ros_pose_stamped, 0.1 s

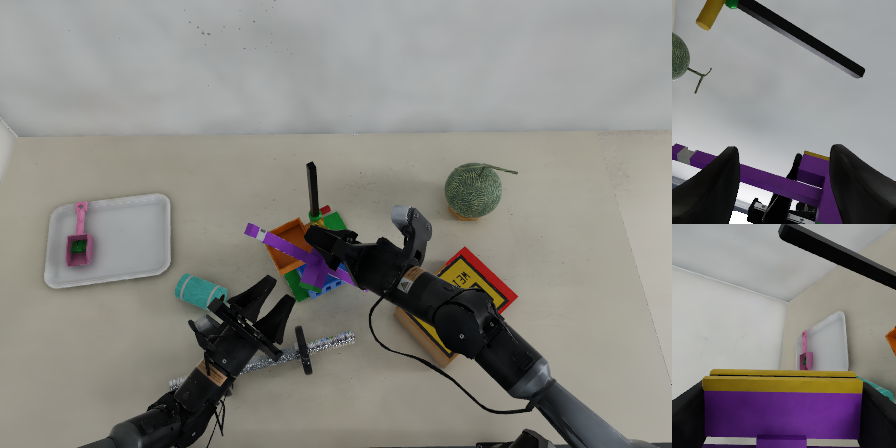R 290 -6 371, 59 73 -34, 7 -47 -88, 76. L 245 78 282, 79 -61 7, 25 44 86, 51. Camera -2 -7 1046, 43 -1 -90, -2 -100 0
right_pose: {position: {x: 0.2896, y: -0.0057, z: 0.3713}, orientation: {x: -0.808, y: 0.134, z: -0.285, w: 0.499}}
right_gripper: {position: 0.0760}
left_pose: {position: {x: 0.2448, y: 0.0784, z: 0.2823}, orientation: {x: 0.510, y: 0.450, z: 0.142, w: 0.719}}
left_gripper: {position: 0.0507}

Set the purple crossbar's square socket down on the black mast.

right_pose: {position: {x: 0.3075, y: 0.0023, z: 0.3846}, orientation: {x: -0.794, y: 0.091, z: -0.347, w: 0.491}}
right_gripper: {position: 0.0351}
left_pose: {position: {x: 0.2802, y: 0.0726, z: 0.2789}, orientation: {x: 0.498, y: 0.453, z: 0.179, w: 0.717}}
left_gripper: {position: 0.0522}
